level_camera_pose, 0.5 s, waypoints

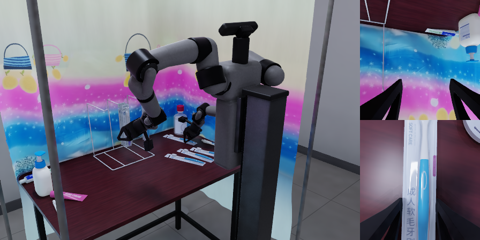R 43 798 1843, -40 87 29, 58 -1 82, 39. L -243 569 1361, -75 57 35, -42 0 -91, 55. Camera 811, 0 34 94, 100 0 0
R511699711460587529558499582039 L439642590425557535458500409055

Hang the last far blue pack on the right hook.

R507670684431559542552500585035 L439642590425557535458500409056
